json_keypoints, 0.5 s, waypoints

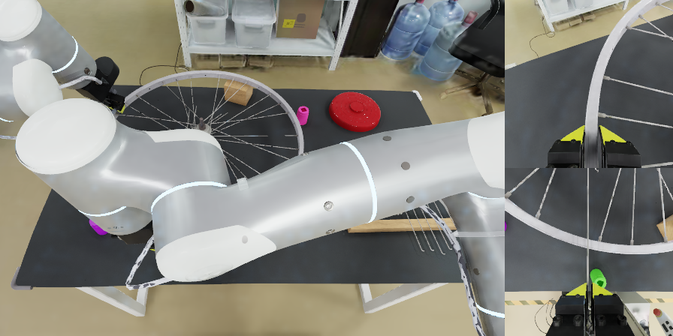R 357 179 118, 0 -6 -100, 5 -100 6, 4. L 797 388 84, 32 -13 -94, -39 -92 0, 14. Camera 150 15 722, 56 -4 -83, -1 -100 4
{"right": {"points": [357.0, 186.2, 238.2, 356.7, 190.8, 117.7, 357.9, 167.0, 119.2]}, "left": {"points": [758.8, 403.7, 196.4, 790.3, 372.0, 83.7, 803.5, 403.4, 83.7]}}

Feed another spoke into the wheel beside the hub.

{"right": {"points": [425.0, 181.1, 234.8, 426.3, 188.7, 114.7, 427.1, 168.7, 115.1]}, "left": {"points": [758.7, 403.7, 196.4, 792.9, 378.4, 83.8, 800.6, 396.9, 83.7]}}
